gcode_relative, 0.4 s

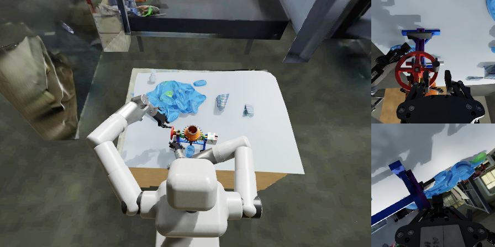R 427 102 79, 77 27 -57, 4 88 46, 0. L 505 151 181, -5 -50 -87, 99 -10 0, 26. Camera -122 19 1243, 51 1 -86, 3 -100 1

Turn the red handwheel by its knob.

T1 G91 G1 X8.9 Y2.8 Z-6.7
T2 G91 G1 X0.0 Y0.0 Z0.0 A0.0 B0.0 C0.0 S26.1
